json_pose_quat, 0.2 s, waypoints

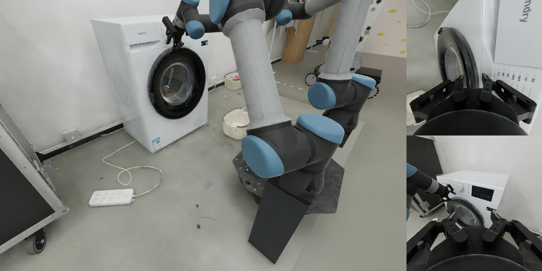R 694 -243 874, 79 46 -41, 50 -86 -1, 85. L 880 71 737, 66 -1 -75, 75 0 66, 43. Camera -64 766 948, 56 -57 -60, -71 -70 0
{"right": {"position": [0.694, -0.243, 0.874], "rotation": [0.144, -0.810, -0.217, -0.525], "gripper": 0.085}, "left": {"position": [0.880, 0.071, 0.737], "rotation": [0.255, 0.661, 0.662, 0.247], "gripper": 0.043}}

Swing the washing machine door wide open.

{"right": {"position": [0.693, -0.244, 0.874], "rotation": [0.144, -0.810, -0.218, -0.525]}, "left": {"position": [0.882, 0.067, 0.720], "rotation": [0.246, 0.662, 0.664, 0.244], "gripper": 0.042}}
